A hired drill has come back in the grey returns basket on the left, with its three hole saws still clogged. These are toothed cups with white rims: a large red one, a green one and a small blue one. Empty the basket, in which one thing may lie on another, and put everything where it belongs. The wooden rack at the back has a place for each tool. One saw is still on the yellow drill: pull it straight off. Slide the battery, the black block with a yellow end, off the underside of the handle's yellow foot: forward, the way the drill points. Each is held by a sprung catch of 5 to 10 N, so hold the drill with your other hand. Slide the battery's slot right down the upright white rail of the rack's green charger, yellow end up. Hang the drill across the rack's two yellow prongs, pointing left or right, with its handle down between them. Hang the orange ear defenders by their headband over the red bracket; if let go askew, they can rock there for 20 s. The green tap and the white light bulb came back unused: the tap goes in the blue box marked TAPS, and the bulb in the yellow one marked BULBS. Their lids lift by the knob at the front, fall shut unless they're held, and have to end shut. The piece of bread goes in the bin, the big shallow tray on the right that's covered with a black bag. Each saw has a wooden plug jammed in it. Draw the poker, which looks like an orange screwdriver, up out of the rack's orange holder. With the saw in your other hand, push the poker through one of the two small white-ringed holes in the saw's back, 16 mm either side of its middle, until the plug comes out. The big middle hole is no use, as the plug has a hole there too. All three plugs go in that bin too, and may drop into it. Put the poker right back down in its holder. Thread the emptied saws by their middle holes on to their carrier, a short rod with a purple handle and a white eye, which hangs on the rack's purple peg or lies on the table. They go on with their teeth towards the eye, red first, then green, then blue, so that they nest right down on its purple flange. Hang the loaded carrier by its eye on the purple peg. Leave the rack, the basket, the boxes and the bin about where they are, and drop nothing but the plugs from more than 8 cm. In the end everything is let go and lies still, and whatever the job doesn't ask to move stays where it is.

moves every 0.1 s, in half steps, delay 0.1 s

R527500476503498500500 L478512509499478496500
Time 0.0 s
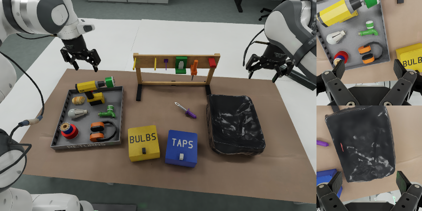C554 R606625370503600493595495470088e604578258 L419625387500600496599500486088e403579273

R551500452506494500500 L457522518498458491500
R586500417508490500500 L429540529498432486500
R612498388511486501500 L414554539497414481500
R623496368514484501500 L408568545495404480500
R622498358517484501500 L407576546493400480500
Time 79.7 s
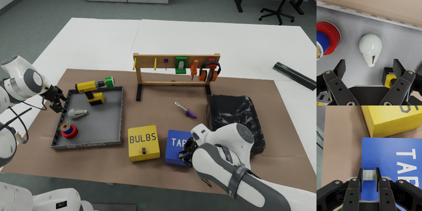C554 R525691313453588509513497599023e598579214 L365688382516599505469501595085e394579275

R504508496
R503508497
R503508497
R503508497
R504508496
R504508496
R505508493496500498528
R505508493496500498528
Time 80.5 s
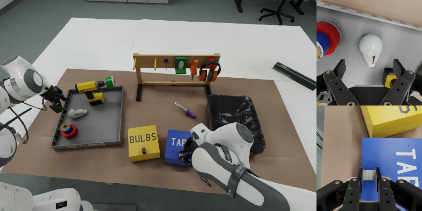C554 R525691314453588509513497599023e598579214 L365689382516599505469501595085e394579275

R505508493496500498527
R505506493499500499521
R503498494500500500509
R502492496
R502490496
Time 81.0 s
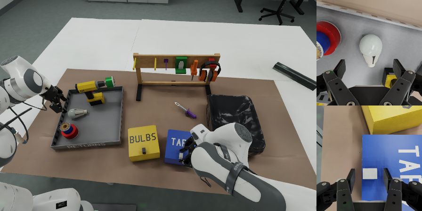C554 R525693313454588507513499599050e598578216 L365689382516599505469501595085e394579275

R502490496
R502490496
R502490496
R502492496
R500494494
R509478492
R515460489
R520438490499498501500
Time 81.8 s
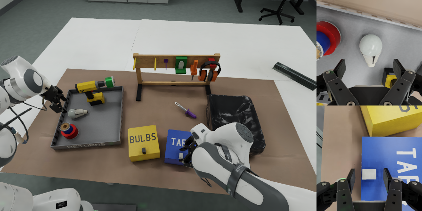C554 R525690313453588508513498599050e599579213 L365689382516599505469501595085e394579275

R523420493497496503500
R487436504496486517500
R448458514493476531500
R397492529492466545500
R353520540490462558500
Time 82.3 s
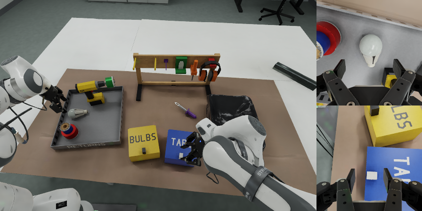C554 R522677312442581503504499600050e601580212 L365689382516599505469501595085e394579275

R333540551490466555500
R328554560492470548500
R351554562495480537500
R371548557499486528500
R415536547500494518500
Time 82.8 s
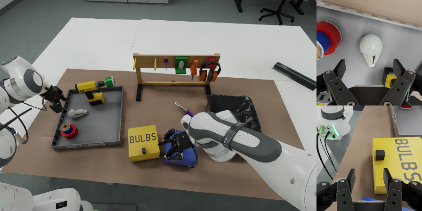C554 R495681317422561488485501599050e596576236 L365688382516599505469500595085e395579274

R450526534501498510500
R475518526
R485514519
R488514516
R491516517
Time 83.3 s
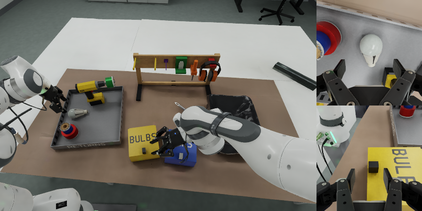C554 R490682319420558486484501599050e593577246 L365688382516599505469500595085e395579274

R492518515
R494518511
R495512510
R497506506
R498500504
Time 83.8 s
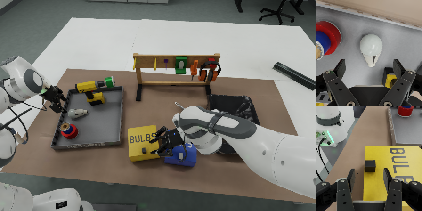C554 R489685321419558487484500599050e592577248 L365688382516599505469500595085e395579274

hold
R501496499
R503496497
R503498497
R503498497
R503498497
R503498497
R503498497
R503498497
R503498497
R503498497
R503498497
R503498497
R503498497
R503498497
R503500497
R503500497
